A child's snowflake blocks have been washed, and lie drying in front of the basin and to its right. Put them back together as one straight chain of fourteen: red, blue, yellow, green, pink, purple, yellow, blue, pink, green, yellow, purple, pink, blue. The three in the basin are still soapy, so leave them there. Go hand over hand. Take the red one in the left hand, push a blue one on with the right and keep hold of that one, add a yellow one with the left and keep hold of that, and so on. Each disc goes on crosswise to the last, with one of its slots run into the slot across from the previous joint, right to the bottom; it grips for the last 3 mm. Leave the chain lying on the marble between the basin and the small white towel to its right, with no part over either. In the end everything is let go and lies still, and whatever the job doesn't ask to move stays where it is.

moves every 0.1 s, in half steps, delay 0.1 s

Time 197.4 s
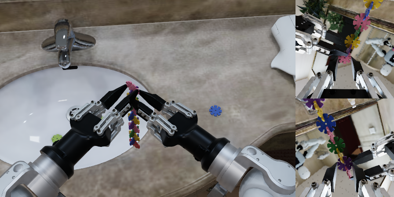C559 R492666350423499564441462429031e624640258 L493662352563498577571463440031e367647251

R500520500497500496514 L498512502
R500520498496500498513 L500514500
R502522496496500498510 L500514500
R507526495 L500512500
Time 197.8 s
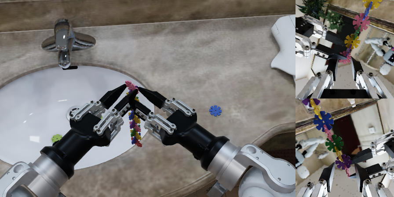C559 R492665350423498564441462428042e624640258 L493662352563497578572463441031e367647251

R523528481495500495500 L500512500
R536530468495502495500 L500512500
R548550470481512493500 L500514500
R554568473465518491500 L498516500
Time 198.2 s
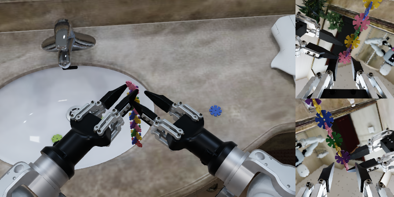C559 R497664346425499566439461431043e626636254 L493663352563498578572463441031e367647251

R551588482457522488500 L500514500e501512492
R545596494459522487500 L500512500e503514492
R538596503459522489500e501510490 L500512500
R541594511459522489500e498514498 L500510500
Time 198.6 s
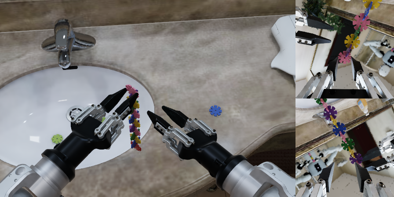C559 R505676347436521574428449452043e628633251 L493666352563499578572463442031e367649251

R542584520459522491500 L500510500500500502490
R545578526461522489500 L502512500
R546566532463522489500 L502512500
R548564534463522489500 L500512500
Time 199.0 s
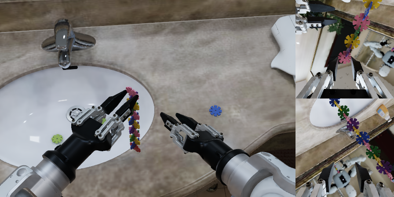C559 R511686352448540575421444475043e627635253 L493667352563500578572463442031e367649251

R549560539463520489500 L500508500
R551558539463520489500 L500508500498500500490
R553554543463522489500 L500504500
R551552541463522491500 Le501510492
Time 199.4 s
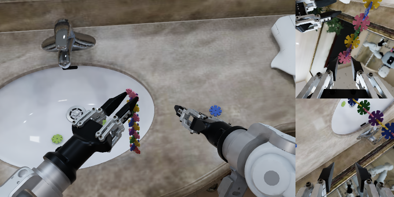C559 R520696362463563568417445505043e624638260 L493669352562500578573463442031e368650250

R551552541463522491500 Le503512492
R553552541463522489500e466528546
R551552541463520489500e461530549
R549554539463522491500
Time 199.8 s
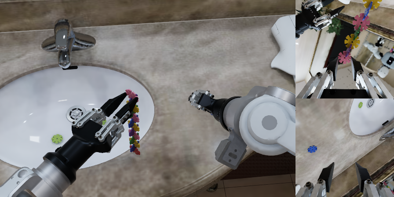C559 R529702371476579556417453530043e617642270 L493669352562500578573462442031e368651250

R552556537463522491500
R548558534463520491500
R548562532463522489500
R545568528463522489500
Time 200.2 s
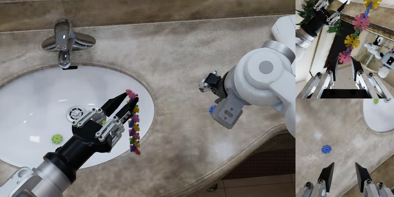C559 R536709379486590541421465550043e609645280 L493669352563500578572463442031e368651250

R538576519461520491500
R537580513461520491500
R526558503475512493500
R519556496477510493500e463486536
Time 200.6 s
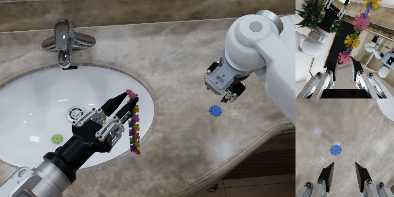C559 R542720386494598521429481568043e595646293 L493669352563500578572463442031e368651250

R521562491473510492500e457482539
R527558493475510491500
R523542491483508494500
R518540486487504494500
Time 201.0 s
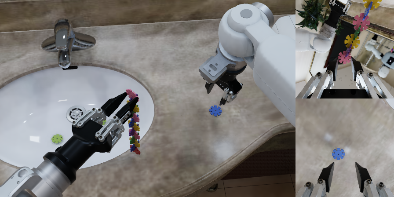C559 R543728387497600509435491575043e588644299 L493669352563500578572463442031e368651250

R516540484489502494500e484490514
R514540482489502494500e486486512
R522534485491502493500
R518534486491500495500
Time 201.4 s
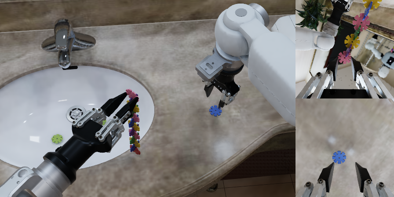C559 R543731387498600505436495577043e584643301 L493669352563500578572463442031e368651249

R516536484490500497500
R516534484490502497500e487492508 Le503510494
R516532482490502497500e491488509 Le503510494
R522522487493498493500
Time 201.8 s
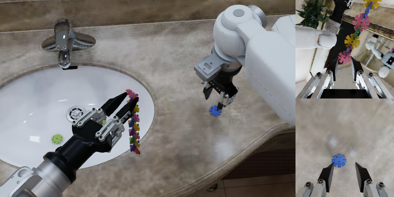C559 R543735387498600502438497578043e582642303 L493669352563500578572463442031e368652249

R520518486495498495500
R516518484
R518518484
R518518484495498495500
R518518484495498495500
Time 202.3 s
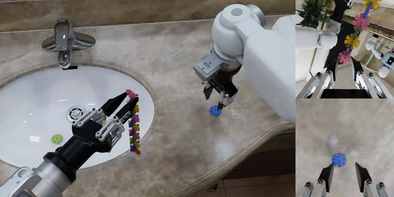C559 R543735387499600501437498578043e581641303 L493669352563500578572463442031e368652249

R512514487
R505510491
R503506494
R502502496
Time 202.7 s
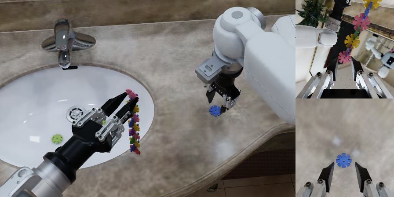C559 R545737385500600500437500577043e581641303 L493669352563500578572463442031e368652249

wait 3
R500506500
R500512498
R500512500
R500510500
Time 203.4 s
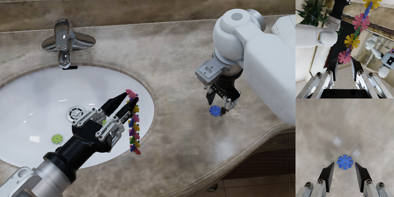C559 R545738385500600499437501577043e581642303 L493669352563500578572463442031e368652249

R500504502502500500496
Re504488502
Re502488502
hold
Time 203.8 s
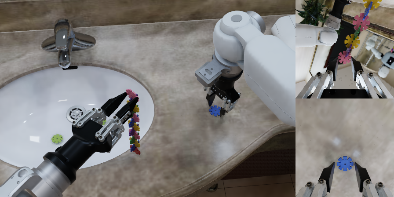C559 R545739385500600499437500577041e581641303 L493669352563500578572463442031e368652249

hold
hold
R502502502500502500476
R502502502500502500476
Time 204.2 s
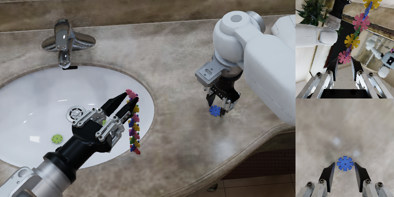C559 R545739385500600499437501577034e581641303 L493669352563500578572463442031e368652249

R500502502500500500484
R498502502500500500487
R500502500500500500487
R500502500500500500487
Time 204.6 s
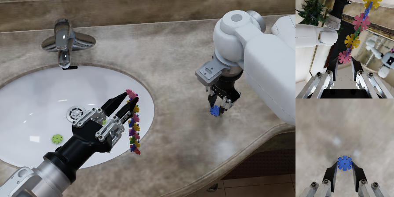C559 R545739385500600499437501578031e582640303 L493669352563500578572463442031e368652249

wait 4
R500484500508496501490
R498466500514492504490
R499442496524484505490
R494424497531480506490
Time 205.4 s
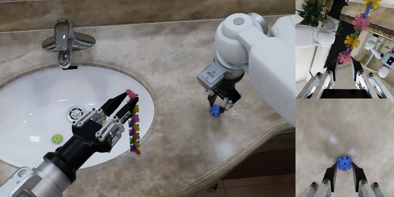C559 R544734385498600509433492573031e590638299 L493669352563500578572463442031e368652249

R487416490533478506490
R482416484533478506490
R477420479533478506490
R475422477535478509490
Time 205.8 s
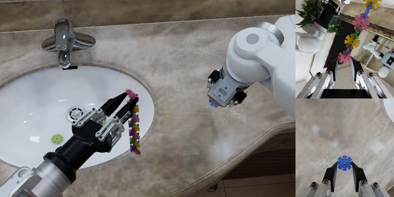C559 R541718382491595531423474558031e606633288 L493669352563500578572463442031e368652249

R473424472535478509490
R474430466533478506490
R470432464531478506490
R470432464531478506490
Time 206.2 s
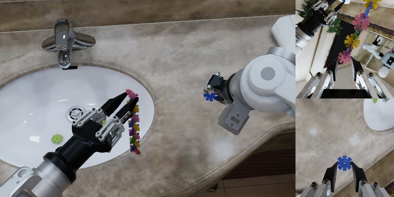C559 R535705377481585549418459539031e616630278 L493669352563500578572463442031e368652249

R472432466533478506490
R474434464533480506490
R474434464533480506490
R472436464531478506490
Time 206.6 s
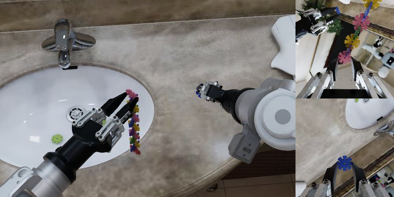C559 R528689369466567566416447511031e625626264 L493669352563500578572463442031e368652249

R474438464531478506490
R476438465531480506490
R477440463531480506490
R474440464531480506490
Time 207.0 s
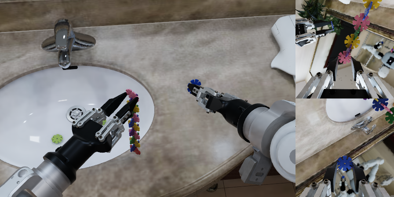C559 R521675362452548573419444484031e629622254 L493669352563500578572463442031e368652249

R474442464531480506490
R472440466531480506490
R468446468531480506490
R461446471531480506490
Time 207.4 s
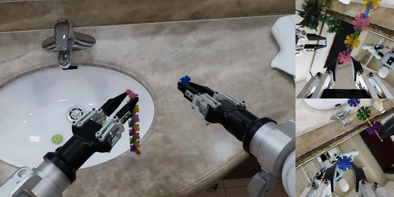C559 R515662355439527574426447458031e631620248 L493669352563500578572463442031e368652249

R451456474530480504490
R444460479531480506490
R439478488529480506490e488544533
R446498499524484505490e485550536
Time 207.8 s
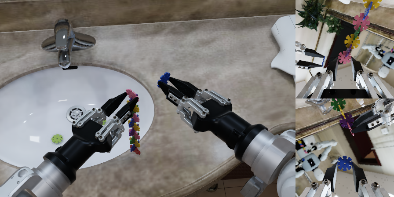C559 R503653349427508568436458436031e630623250 L493669352563500578572463442031e368652249

R455502502517490506490
R473502503510494503490
R482508502
R485512504
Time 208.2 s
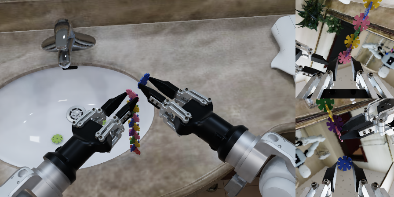C559 R497654349423501564441461429031e628629255 L493669352563500578572463442031e368652249

R484514502
R486512502
R488510502
R490508503
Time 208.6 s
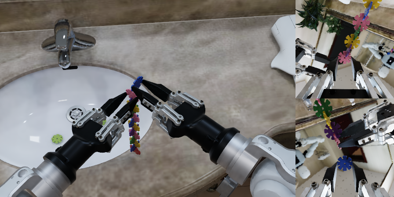C559 R494657349423501564441461429031e626632258 L493669352563500578572463442031e368652249

R490508503
R490508503502500500490
R494506503
R499502504
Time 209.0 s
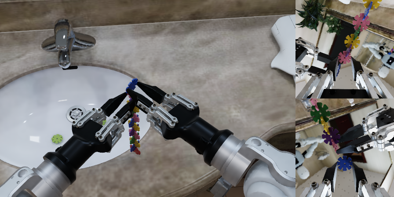C559 R492658349423501564441461429031e625634259 L493669352563500578572463442031e368652249

R501500504
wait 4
R502502502
R501506504
R502514502
R500518500
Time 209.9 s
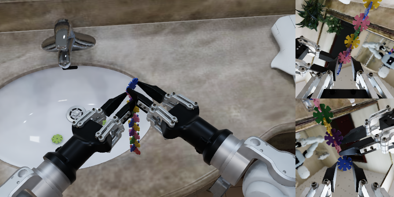C559 R492659350423500564441462429031e625634260 L493669352563500578572463442031e368652249

R500514500
R500512498 L500496500
R500512498500500498490 L500494500
R500514498 L500492500502500498490
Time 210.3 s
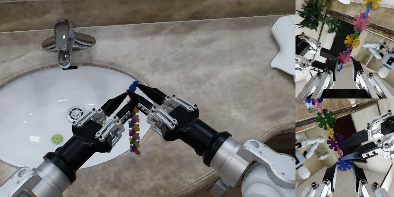C559 R492662350423500564441462429031e625635260 L493669352563501578572462442031e368652249

R502516500496500498490 L500486500
R504520499495500495490 L500480500504500497490
R504520499 L500480500
R504514501 L500482500
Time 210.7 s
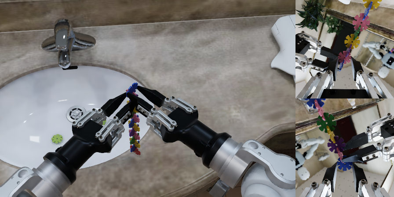C559 R492663350423501564441462429031e625635260 L493669352563500578572462442031e368652249

R504514501 L500482500
R504514501 L500482500
R504514501 L500482500
R504514501 L500482500
R504516501 L500484500
R504516501 L502486500
R506518501 L502486500
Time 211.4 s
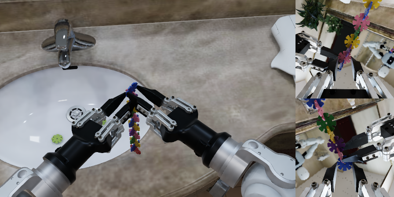C559 R492662350423501564441462429031e625635260 L493669352563500578572462442031e368652249

R506518501 L502488500
R506520501 L502490500
R506520501 L502492500
R506522499 L502492500
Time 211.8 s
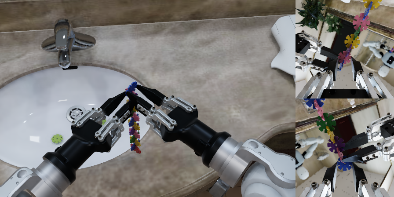C559 R492662350423500564441463429031e625635260 L493668352562499578572462442031e368652249

R506522499 L502494500
R506524499 L502496500
R506524499
R506524499
R504514501498500498490 L500506500498500502505
R502506502500500500490 L500518500496500503500
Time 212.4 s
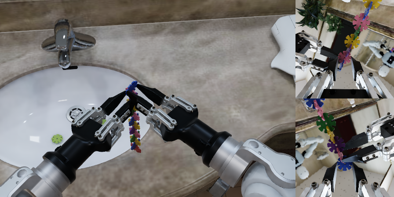C559 R492661350423499564441463428031e625635260 L493667352562499578572463442031e368652249

R502510502 L500518500496500503514
R502514500 L500520498496500503514
R502514498 L501524496496500503510
R502514498 L501526492
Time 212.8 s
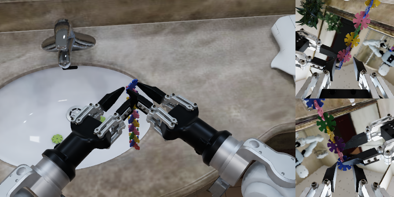C559 R492660350423499564441463428031e625635260 L493666353562498579573463442041e368652249

R502514498 L500526488
R500514498 L496526485
R508512517488504500490 L487524478
R516506534481510504490 L479522473
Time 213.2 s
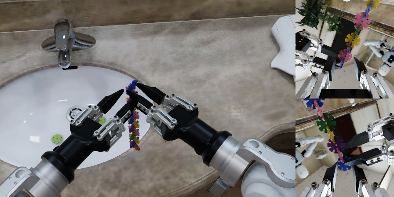C559 R492661351423500564441461429031e625635260 L492667352562499578572463442043e367651247

R525498554479514505490 L472520468
R528490562479514509490 L462530469494498503500
R532484567481514510490 L453538474491498505500
R534488565481514508490e498508504 L453538476491498505500
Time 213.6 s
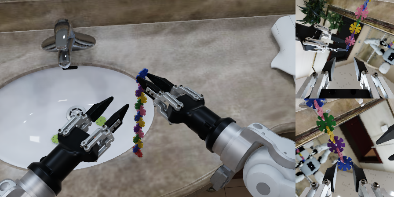C559 R498664363430510571437446445031e624635262 L486664345563497577571463440044e363647240

R538490563481514508490e498508502 L446536483494498503500e480478449
R542496562481514510490 L446538483492498503500e482480449
R545502558481512508490 L441538488491496505500
R545500558481512508490 L445536489491498505500
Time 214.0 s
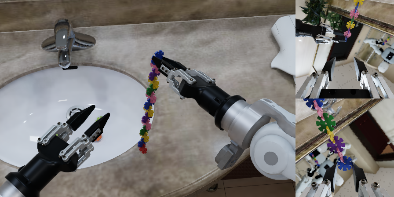C559 R507666374436519574435435461031e623636263 L477665341563497577571463440044e359641232

R547500558483514508490 L443536491491498505500
R545502556483514508490 L440534492493496505500
R545506554483512508490 L444536495494496503500
R547506555483512508490 L448538497492496503500
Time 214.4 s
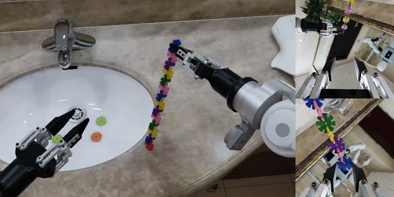C559 R516669385441527576436426477031e623636264 L468664339564496577571463440044e357635226

R550512553483514508490 L462538501491496505500
R550512551483512508490 L477534503491496505500
R550516547481512508490 L486534502492498503500
R552514549483514506490e491514509 L486534500492498503500
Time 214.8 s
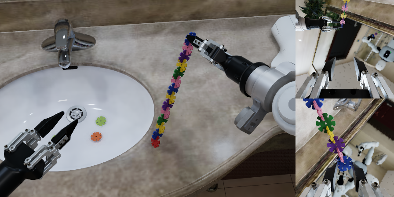C559 R526675394447536576439421494031e622636266 L466665338564497577571463440044e356633223

R549516545483512506490e491516511 L486534502493496505500e501506490
R549524541481512510490 L486534502493496505500e501508490
R553528541481514508490 L492524501494498501500
R553528541483514508490 L496514501
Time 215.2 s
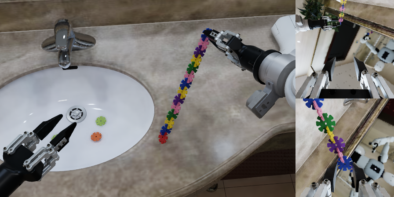C559 R536683402451545575443419512031e620638268 L464668339562499578572463442044e356633222

R550526537483512508490 L498508500
R550530535481512508490 L500504500
R548530534481514508490
R548532532481514508490
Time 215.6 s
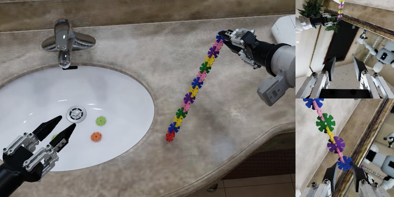C559 R547691408455554571449419529031e617640272 L464669339562500578572463442044e356633222

R547536528481514508490
R547536526481514508490
R544540522481514510490
R544540520481514510490
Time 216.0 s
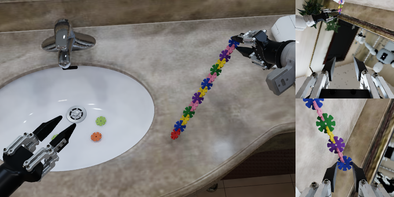C559 R556702412458562566456422546031e614642276 L464669339562500578572462442044e356633222

R543546514479514507490
R539546513479514509490e475522521
R533548508479516509490e473524521
R532554502477516509490
